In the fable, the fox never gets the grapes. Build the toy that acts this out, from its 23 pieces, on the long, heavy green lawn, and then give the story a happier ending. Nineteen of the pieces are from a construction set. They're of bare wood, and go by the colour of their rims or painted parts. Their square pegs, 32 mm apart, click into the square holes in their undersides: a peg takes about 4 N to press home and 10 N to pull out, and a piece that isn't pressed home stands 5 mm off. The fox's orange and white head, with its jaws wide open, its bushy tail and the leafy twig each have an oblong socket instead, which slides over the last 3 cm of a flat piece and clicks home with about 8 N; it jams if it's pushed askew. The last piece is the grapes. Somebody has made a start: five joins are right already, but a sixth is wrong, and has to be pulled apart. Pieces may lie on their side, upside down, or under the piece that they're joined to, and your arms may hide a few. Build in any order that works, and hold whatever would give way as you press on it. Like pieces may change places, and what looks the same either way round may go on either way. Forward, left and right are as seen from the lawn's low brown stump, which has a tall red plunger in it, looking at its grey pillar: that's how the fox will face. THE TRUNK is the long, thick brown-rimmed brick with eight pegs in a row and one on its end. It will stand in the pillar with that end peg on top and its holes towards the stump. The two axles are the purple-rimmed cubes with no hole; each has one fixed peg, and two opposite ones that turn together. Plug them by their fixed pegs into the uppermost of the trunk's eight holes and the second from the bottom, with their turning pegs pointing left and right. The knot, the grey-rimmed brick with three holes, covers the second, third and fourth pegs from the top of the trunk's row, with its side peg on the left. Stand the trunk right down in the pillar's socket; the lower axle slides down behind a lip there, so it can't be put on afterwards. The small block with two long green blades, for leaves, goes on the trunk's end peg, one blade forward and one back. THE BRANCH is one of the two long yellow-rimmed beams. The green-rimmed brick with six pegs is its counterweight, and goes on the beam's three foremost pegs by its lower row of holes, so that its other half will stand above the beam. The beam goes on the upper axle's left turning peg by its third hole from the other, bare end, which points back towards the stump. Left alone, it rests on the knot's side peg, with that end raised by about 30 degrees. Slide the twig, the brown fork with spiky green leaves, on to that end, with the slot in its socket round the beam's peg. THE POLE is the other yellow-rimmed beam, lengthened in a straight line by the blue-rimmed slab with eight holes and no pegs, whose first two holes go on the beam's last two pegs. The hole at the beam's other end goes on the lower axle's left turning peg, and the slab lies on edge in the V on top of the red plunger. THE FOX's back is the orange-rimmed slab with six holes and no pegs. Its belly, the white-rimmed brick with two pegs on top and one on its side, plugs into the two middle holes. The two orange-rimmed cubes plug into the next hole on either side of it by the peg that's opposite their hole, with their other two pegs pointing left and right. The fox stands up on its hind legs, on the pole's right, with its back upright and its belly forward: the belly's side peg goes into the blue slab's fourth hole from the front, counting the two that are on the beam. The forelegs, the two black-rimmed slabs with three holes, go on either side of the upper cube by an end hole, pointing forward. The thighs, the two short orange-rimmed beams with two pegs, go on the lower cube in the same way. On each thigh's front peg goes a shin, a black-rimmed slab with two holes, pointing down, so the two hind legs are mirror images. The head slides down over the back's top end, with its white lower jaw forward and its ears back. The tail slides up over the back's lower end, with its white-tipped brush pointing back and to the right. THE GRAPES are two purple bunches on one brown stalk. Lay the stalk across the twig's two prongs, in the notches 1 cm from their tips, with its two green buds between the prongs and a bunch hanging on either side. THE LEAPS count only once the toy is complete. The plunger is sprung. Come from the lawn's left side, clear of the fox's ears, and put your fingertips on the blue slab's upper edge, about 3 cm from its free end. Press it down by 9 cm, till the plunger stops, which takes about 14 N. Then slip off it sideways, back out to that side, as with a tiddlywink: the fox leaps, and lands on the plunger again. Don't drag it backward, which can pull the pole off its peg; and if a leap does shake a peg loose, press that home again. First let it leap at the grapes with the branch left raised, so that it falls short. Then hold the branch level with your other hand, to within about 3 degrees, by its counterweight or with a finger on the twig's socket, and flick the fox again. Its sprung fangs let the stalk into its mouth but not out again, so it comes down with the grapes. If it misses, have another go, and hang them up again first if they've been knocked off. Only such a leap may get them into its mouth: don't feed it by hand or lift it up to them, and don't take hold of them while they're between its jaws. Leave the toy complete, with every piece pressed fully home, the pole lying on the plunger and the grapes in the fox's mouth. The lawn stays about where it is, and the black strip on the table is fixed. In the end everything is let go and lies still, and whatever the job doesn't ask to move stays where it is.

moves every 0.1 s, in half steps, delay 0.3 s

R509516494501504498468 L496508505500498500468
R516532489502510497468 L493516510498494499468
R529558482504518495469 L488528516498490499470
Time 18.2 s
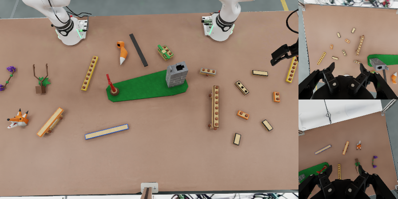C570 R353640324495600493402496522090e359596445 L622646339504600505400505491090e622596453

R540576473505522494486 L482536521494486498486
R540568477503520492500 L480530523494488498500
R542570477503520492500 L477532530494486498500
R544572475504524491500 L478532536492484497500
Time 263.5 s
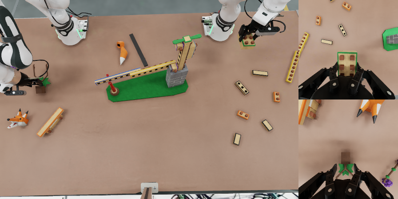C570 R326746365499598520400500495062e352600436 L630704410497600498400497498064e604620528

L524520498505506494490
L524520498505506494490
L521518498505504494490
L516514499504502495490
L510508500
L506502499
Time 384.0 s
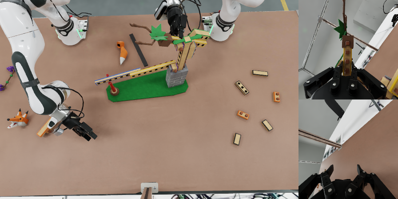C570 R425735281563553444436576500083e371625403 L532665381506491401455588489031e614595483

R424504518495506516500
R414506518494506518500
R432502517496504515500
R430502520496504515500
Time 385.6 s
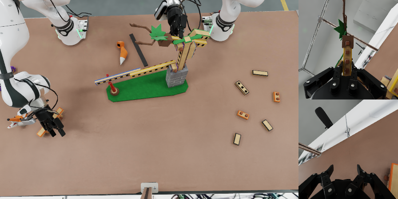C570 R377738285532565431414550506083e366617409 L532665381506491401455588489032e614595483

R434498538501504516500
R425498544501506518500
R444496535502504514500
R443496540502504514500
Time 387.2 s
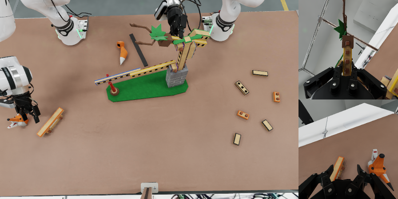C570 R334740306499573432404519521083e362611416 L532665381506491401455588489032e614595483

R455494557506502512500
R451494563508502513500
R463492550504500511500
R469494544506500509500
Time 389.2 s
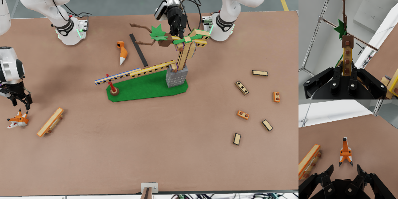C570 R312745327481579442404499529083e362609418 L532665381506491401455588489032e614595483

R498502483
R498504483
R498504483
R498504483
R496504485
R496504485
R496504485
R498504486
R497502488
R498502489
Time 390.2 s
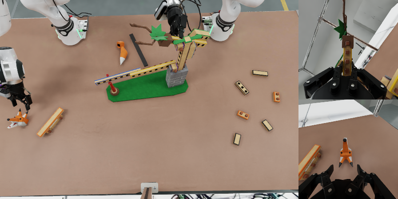C570 R312745327481579442404499529083e362609418 L532665381506491401455588489032e614595483

R498502489
R498502489
R498502489
R498502489
R497502490
R498504493
R500502497
hold
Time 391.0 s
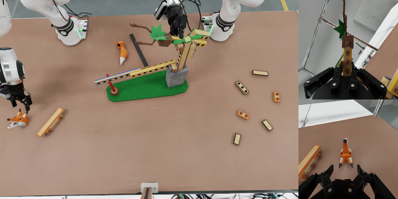C570 R312745326481579441404498528083e363610417 L532665381506491401455588489032e614595483

hold
hold
hold
L500502500500500500515
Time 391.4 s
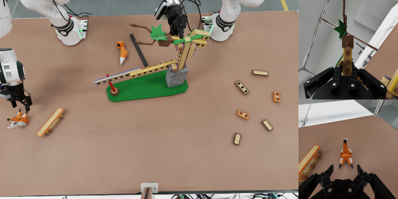C570 R312745325481579441404498528083e363610417 L532665381506491401455588489032e614595483

L500502500500500500515
L500502500500500500515
L498494499497500500508
L492480497
L491478498493500502500
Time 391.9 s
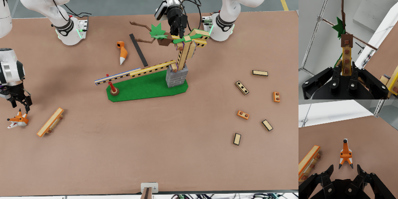C570 R312745325481579441404498528083e363610417 L533667381506493400455589491042e614595483

L491478498493500502500
L491478498493500502500
L491478498493500502500
L491478498493500502500
L491478498493500502500
L490480497
L488484499
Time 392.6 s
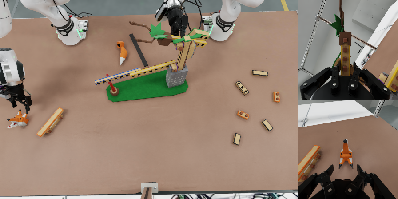C570 R312745325481579441404498528083e363610417 L533668381506494400456589491046e614595483

L488490499
L490494500
L490496500
L492496501
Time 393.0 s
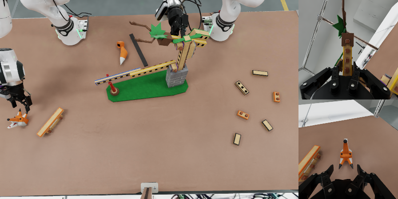C570 R312745325481579441404498528083e363610417 L533666381507492401455589489046e614595483

L492496501
L492496501
L492496501
L492496501
L490496500
L490498500
L493500500
L494500498
L494502498
L494502498
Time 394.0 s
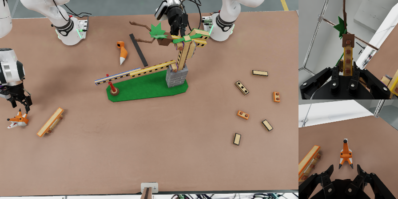C570 R312745325481579441404498528083e363610417 L533665381507491401455588489046e614595483

L494502498
L494502498
L494502498
L496502499
L497504498
L498504499
L498504499
R496506495 L498504499
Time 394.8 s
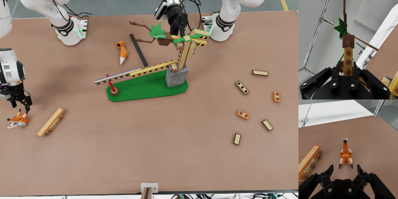C570 R312745325481579441404498528083e363610417 L532665381507491401455588489046e614595483

R494514488 L498504499
R492524481500498497500 L498504499
R488532476 L498504499
R484536478 L498504499
R484540478
R486540479
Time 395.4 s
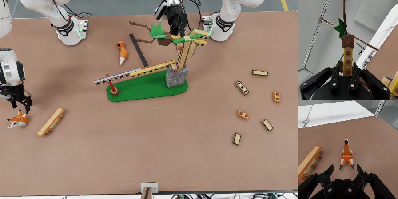C570 R312745324482578440404499527083e363610416 L532665381506491401455589489046e614595483

R487540480
R489536482
R489536482
R488536483
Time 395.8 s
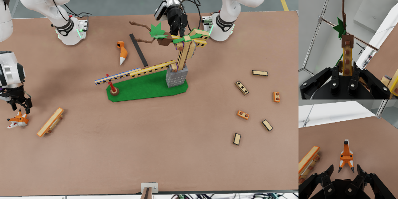C570 R311748321483578440403498526083e363613414 L532666381506491401455589489046e614595482

R488532486
R490528490
R490524493
R492522494
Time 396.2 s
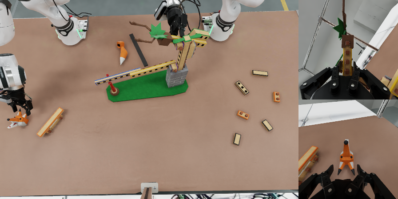C570 R311750320483578440403498525083e364615411 L532666381506491401455588489046e614595482

R492520494
R494520495
R494520495
R494520495
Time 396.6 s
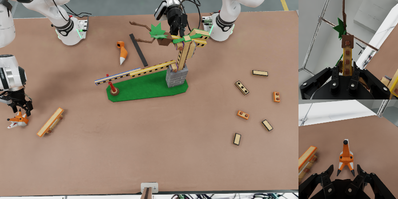C570 R310751319482578440403498526083e364616410 L532666381506491401455588489046e614595482

R494520495
R494520495
R492518497
R494514498
R496508499
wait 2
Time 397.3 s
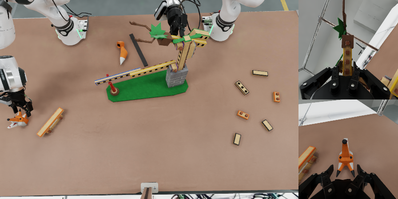C570 R310753319483579440404499527083e363616409 L532666381506491401455588489046e614595482

hold
hold
hold
R500498503502500501460
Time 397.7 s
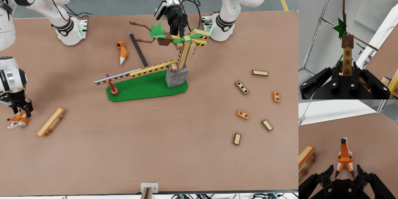C570 R309754318483579441404499527083e363617408 L532666381506491401455588489046e614595482

R500498503502500501460
R500498503502500501460
R499498502500502500460
R500500503500502500460
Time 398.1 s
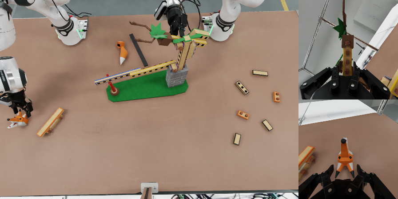C570 R309754318483579441404499527073e363617408 L532666381506491401455588489046e614595482

R499500502500502500460
R499500502502500501460
hold
hold
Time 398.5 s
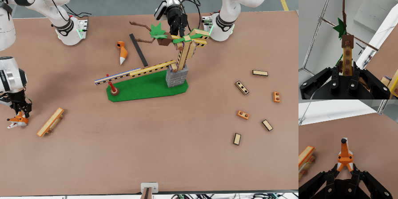C570 R310754318483579441404499527056e363617408 L532666381506491401455588489046e614595482

hold
hold
hold
hold
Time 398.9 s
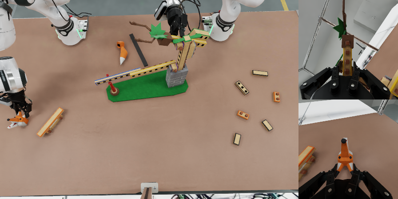C570 R310754318483579441404499527056e363617408 L532666381506491401455588489046e614595482

hold
hold
R502480501 L499502522
R502460501 L497502545502498501500
R522436501497496498490 L490498557507494510500
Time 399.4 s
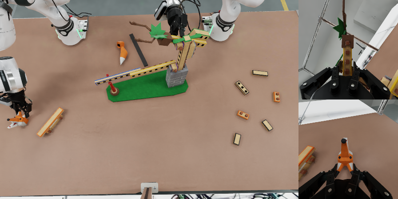C570 R310754318483579441404499527056e363617408 L532666381506491401455588489046e614595482

R540414500494492495490 L487494560513488520500
R542420504494492495490 L490492547514488518500
R563428512494488491490 L490486530514488521500
R580440520494484488490 L494488518518486523500
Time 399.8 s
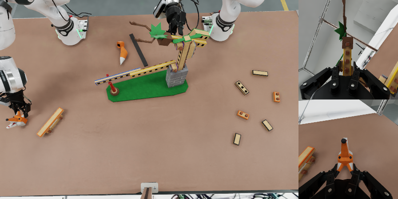C570 R309751318482580442404497526056e363616410 L530666385506491401453588489046e614596483

R595446523495480486490 L493486512520484527500
R576458525496484489490 L494492511519486522500
R580458523496484489490 L492490511520486523533
R583456522494482488490 L490492513522486524533
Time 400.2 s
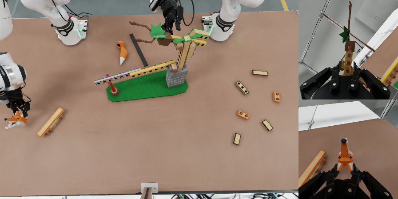C570 R317741316487579440402500521056e362610416 L527663389511497401445583492046e614596484

R596454522494480488490 L488490513524486528531
R582460521494482488490 L489496512520490523518
R589458521494482488490 L485494514522490524507
R593456522494480485490 L485496516525490526500
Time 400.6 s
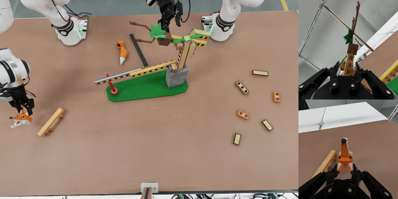C570 R327736317494578438401503514056e362606422 L525659390517505402436577493067e614596484

R606454522494476485490 L481492518526490529500
R590462523495480486490 L482494517522492524500
R592460524495480486490 L483492520524492525500
R596458524495480486490 L482492524525492526500
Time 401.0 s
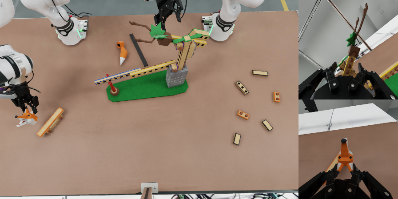C570 R337732317502577437400507505056e362603428 L523657390521513403428570494079e614596483

R605456526494478485490 L481488526527490530500
R588462526495482486490 L483490522522494524500
R590460527495480486490 L482488524524494525500
R594458525495480486490 L482488527525494526500
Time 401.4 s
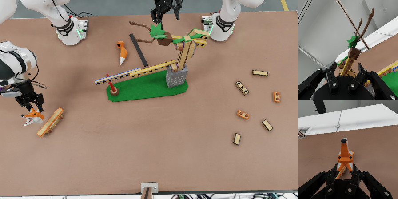C570 R349727317510576436401511497056e363601433 L521654391523523406421561496079e614595483

R604456525495478486490 L482482531526492529500
R587464527497482488490 L485482526522494524500
R590462527495480486490 L484480528522494524500
R593460529496478485490 L486480532525494526500
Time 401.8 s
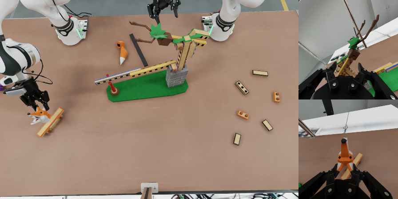C570 R360722317519574436402514488056e363599438 L519651393524534409415553497079e614595483

R601456528496476485490 L485476534526492529500
R583464529497482488490 L487478530522494524500
R587462530497482488490 L488476533522494524500
R592462531497480488490 L488476536524494525500
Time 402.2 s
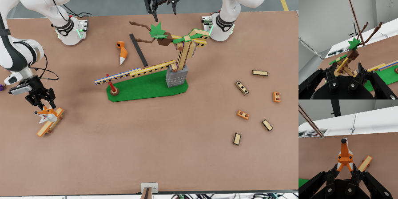C570 R371717317527572436404518479056e363598441 L517648395524544414410543497079e615595482

R600456530496476485490 L489472539527494528500
R581464528498482486490 L492474534522496524500
R583462529498482486490 L492472534522494524500
R588460529497480488490 L493472537525494524500
